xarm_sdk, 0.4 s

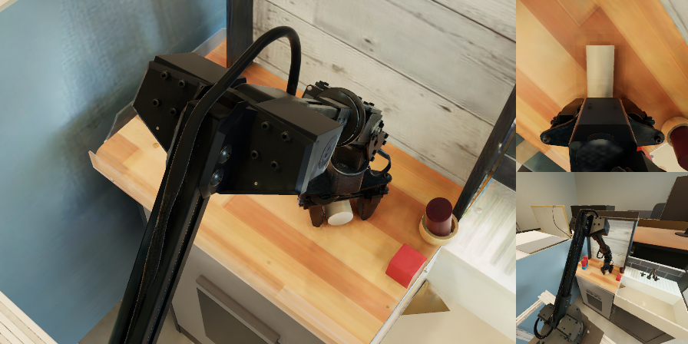R 357 37 12, -1 0 -100, 76 -65 -1, 48. Camera 9 -132 657, 43 35 -83, 64 -77 0
arm.set_servo_cartesian([357.3, 36.6, 12.4, -179.7, 0.5, 49.4])
arm.set_gripper_position(721)

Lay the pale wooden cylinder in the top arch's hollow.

arm.set_servo_cartesian([358.5, 36.9, 12.3, -179.8, 0.3, 49.4])
arm.set_gripper_position(70)
